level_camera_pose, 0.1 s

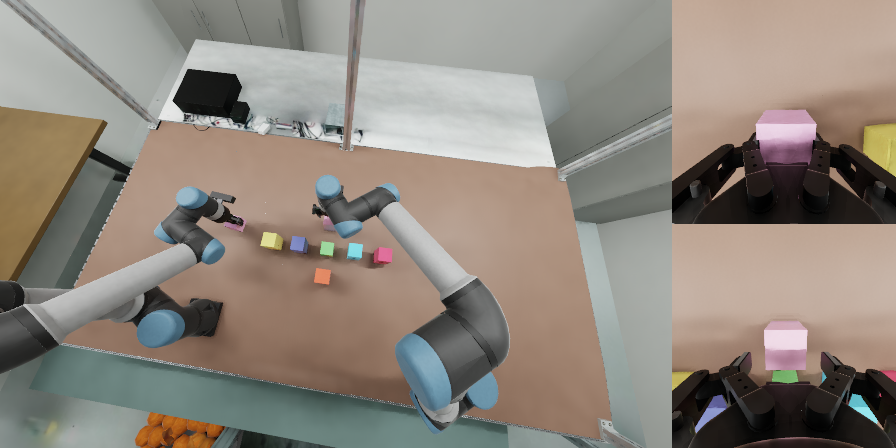R -24 809 263, 0 100 0, 99 0 -13, 85. L -476 867 254, 0 100 0, 97 0 -24, 51. Camera 959, 0 96 27, 100 0 0
R494702316500600500599500487085 L381717313500600500597500476051

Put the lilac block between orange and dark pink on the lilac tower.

R494701316500600500599500487085 L381717313500600500597500476011
